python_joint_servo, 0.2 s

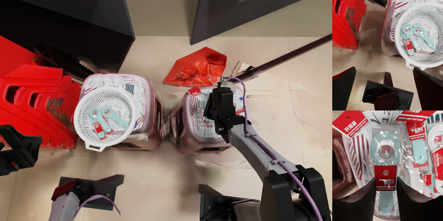R joints 17 102 53 -5 10 21, 384 -181 77, 60 0 -80, -11 -99 -8, 28. L joints 30 50 87 -80 12 10, 155 337 392, 73 19 -66, 25 -97 0, 87. Camera 156 -13 806, 27 3 -96, 11 -99 0
right.servo_j([0.297, 1.781, 0.920, -0.081, 0.174, 0.373])
right.gripper.move(0.028)
left.servo_j([0.530, 0.864, 1.524, -1.390, 0.208, 0.178])
left.gripper.move(0.087)

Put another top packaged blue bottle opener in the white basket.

right.servo_j([0.382, 1.586, 0.970, -0.178, 0.157, 0.311])
right.gripper.move(0.000)
